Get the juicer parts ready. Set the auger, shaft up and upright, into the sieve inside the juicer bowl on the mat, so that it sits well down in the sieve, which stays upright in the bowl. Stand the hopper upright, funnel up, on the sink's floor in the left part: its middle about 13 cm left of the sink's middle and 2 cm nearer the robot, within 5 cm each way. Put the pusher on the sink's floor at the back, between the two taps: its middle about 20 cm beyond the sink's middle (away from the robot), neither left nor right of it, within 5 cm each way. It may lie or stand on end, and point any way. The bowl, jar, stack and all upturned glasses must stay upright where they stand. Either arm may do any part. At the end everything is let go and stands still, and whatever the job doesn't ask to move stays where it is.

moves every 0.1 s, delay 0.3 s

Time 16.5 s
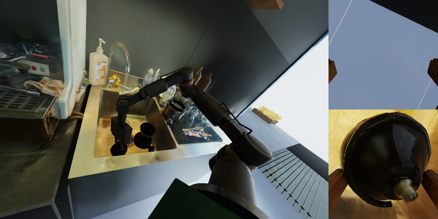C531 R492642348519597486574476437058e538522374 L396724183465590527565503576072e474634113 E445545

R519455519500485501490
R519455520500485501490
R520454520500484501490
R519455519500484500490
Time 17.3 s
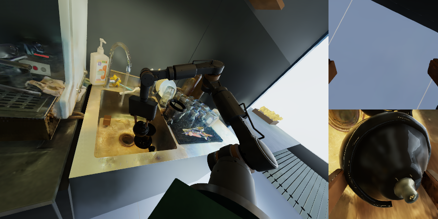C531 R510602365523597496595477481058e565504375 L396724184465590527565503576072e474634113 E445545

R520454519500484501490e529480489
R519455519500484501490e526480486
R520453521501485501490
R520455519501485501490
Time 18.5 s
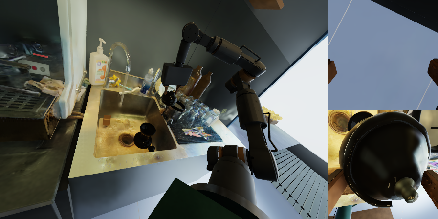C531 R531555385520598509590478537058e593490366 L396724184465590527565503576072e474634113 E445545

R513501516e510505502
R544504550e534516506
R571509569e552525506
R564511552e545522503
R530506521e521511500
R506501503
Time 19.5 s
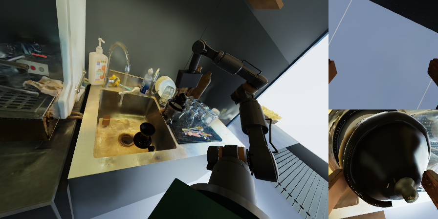C531 R555559407521598508590478537058e609498368 L396724184465590527565503576072e474634113 E445545

R499506500
R499512500
R499514500
R499514500
R500514500
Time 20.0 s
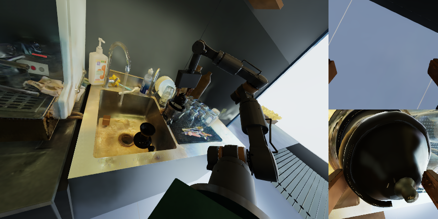C531 R554561407520598509590478537058e609498368 L396724184465590527565503576072e474634113 E445545

R500514500
R500511500
R500511500
R499513500
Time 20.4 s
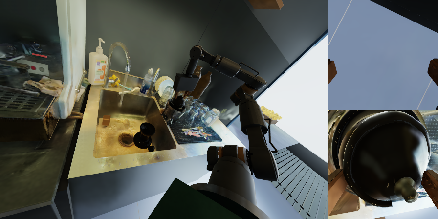C531 R554566407520598509590478537058e610500369 L396724184465590527565503576072e474634113 E445545

R500510500
R501509500
R500511500
R500510500
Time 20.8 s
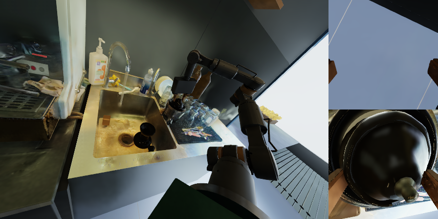C531 R554572407520598509590478537058e610501370 L396724184465590527565503576072e474634113 E445545

R500507500
R500504500
hold
R500500500500500500514
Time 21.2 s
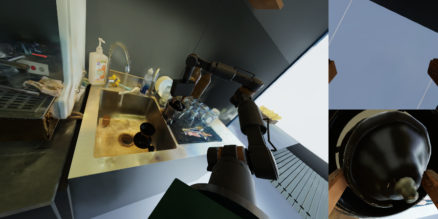C531 R554576408520598509590478537058e610502370 L396724184465590527565503576072e474634113 E445545

R499500500500500500509
R499500500500500500506
hold
hold
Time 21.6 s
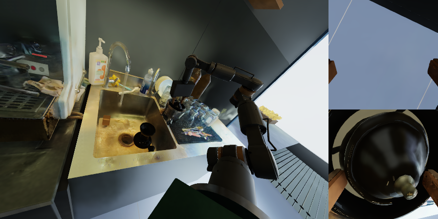C531 R555576408521597509590478537064e610503371 L396724184465590527565503576072e474634113 E445545

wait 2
R500494500
R500488500
R499478500
R499470500
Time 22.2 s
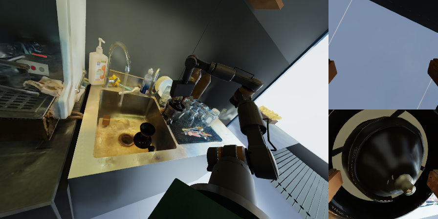C531 R555576408521597509590478537067e610502370 L396724184465590527565503576072e474634113 E445545

R491462495500500500494
R484458489500500500494
R474461481501499501490
R467465475501499501492
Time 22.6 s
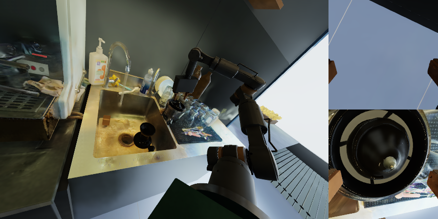C531 R554566407521597508590477537066e609499369 L396724184465590527565503576072e474634113 E445545

R464467472500500500492
R463471472500500500494e466473483
R478484484e480482487
R494495497
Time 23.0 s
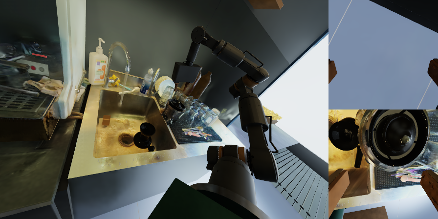C531 R543550398520598508590478537055e600491366 L396724184465590527565503576072e474634113 E445545

hold
hold
hold
R500503502502499499500e499500500
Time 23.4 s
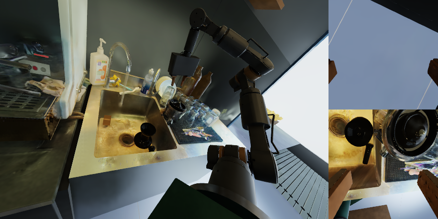C531 R535543392520598509590479538051e592485362 L396724184465590527565503576072e474634113 E445545

R499514508505498496500e494502503
R497527516508496493500e488505506
R495538521511493491500e483507508
R493547523514489489500e480510510
R490556520514484488500e476513512
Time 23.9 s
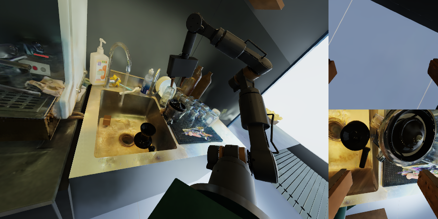C531 R535547395523596515588473538051e591486363 L396724184465590527565503576072e474634113 E445545

R486563513512479489500e474515513
R484569503508475490500e473518513
R483571490504473491500e474520513
R484573475499471493500e475521512
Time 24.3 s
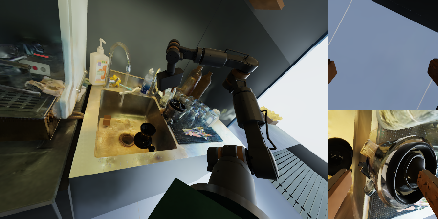C531 R530568405531586540574452546051e582491368 L396724184465590527565503576072e474634113 E445545

R488575459494471494500e477522511
R494568450491474496500e479521510
R500559443488477497500e483519508
R504547446488481497500e487517507
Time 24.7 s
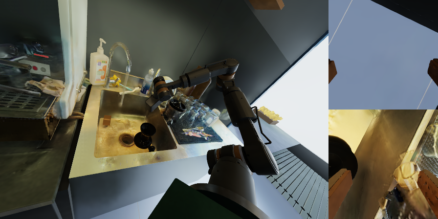C531 R522599398520582554544443570051e572499373 L396724184465590527565503576072e474634113 E445545

R506533456490486498500e490513505
R505517474494493499500e495507502
R502507490498498499500e497503501
R500502498
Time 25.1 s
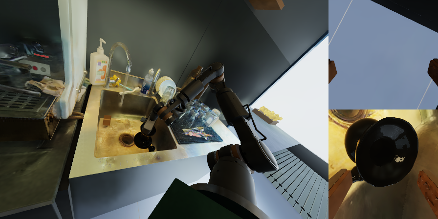C531 R522622376506589545516455588051e565506376 L396724184465590527565503576072e474634113 E445545

hold
hold
hold
R501505503
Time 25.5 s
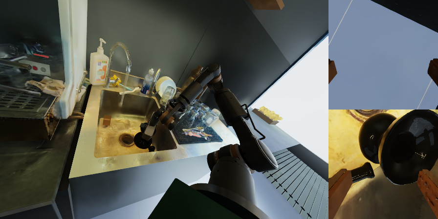C531 R523626371506591541512458590051e563509377 L396724184465590527565503576072e474634113 E445545

R502510506
R502512506
R502512506
R502511506
R502511506
R502512506499500501500
